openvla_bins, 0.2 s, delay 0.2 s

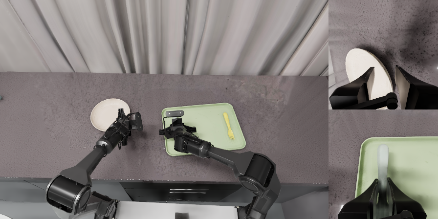R 54 78 939, -5 -16 99, 100 -9 4, 14. L -184 75 936, -8 -1 100, 11 99 2, 36. Camera 878, 0 -56 -83

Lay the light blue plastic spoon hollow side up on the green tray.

128 128 128 128 128 128 25 124 130 127 128 123 122 93
